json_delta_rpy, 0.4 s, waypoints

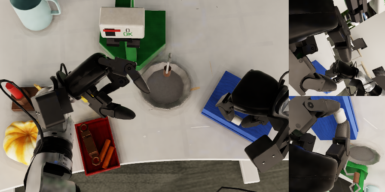R 243 -176 55, -4 2 -100, 57 82 0, 17, tips 4 71 129, 2 96 125, -44 44 62. L 263 31 212, -58 -78 -24, -57 60 -57, 39, tips 15 -57 131, 14 -102 134, -33 -36 59. Camera 65 55 777, 34 -6 -94, -18 -98 0

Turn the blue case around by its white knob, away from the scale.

{"right": {"position": {"x": -20.3, "y": -5.9, "z": -3.1}, "rotation": {"roll": 1.0, "pitch": 1.2, "yaw": 21.0}, "grip": 0.00, "thumb": {"thumb_x": 0.0, "thumb_y": 0.5, "thumb_z": -0.2}, "index": {"index_x": 0.0, "index_y": 0.1, "index_z": 0.0}, "middle": {"middle_x": 0.0, "middle_y": 0.0, "middle_z": -0.1}}, "left": {"position": {"x": 0.0, "y": 0.1, "z": 0.1}, "rotation": {"roll": 0.0, "pitch": 0.2, "yaw": 0.1}, "grip": 0.45, "thumb": {"thumb_x": 0.2, "thumb_y": -0.8, "thumb_z": -0.1}, "index": {"index_x": 0.1, "index_y": 0.6, "index_z": -0.1}}}
